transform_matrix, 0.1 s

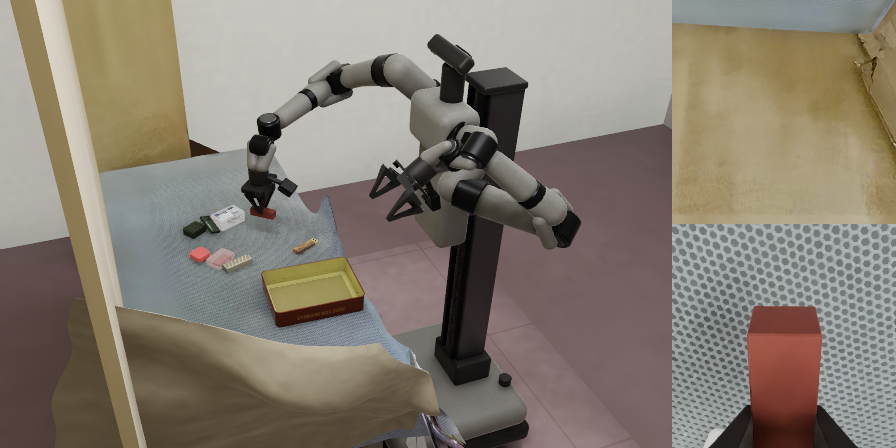R 449 -207 99, -1 -1 -100, 66 75 -2, 21. L 279 261 358, 79 0 -62, -3 100 -4, 89. Camera 829 1504 1233, -28 -78 -56, -94 33 0
right matrix: -0.748 0.664 -0.010 0.449 0.664 0.747 -0.011 -0.207 0.000 -0.015 -1.000 0.099; gripper: 0.021
left matrix: -0.618 -0.032 0.786 0.279 -0.052 0.999 0.000 0.261 -0.785 -0.041 -0.618 0.358; gripper: 0.089

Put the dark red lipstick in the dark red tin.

right matrix: -0.765 0.644 -0.007 0.447 0.644 0.765 -0.011 -0.197 -0.001 -0.013 -1.000 0.099; gripper: 0.000
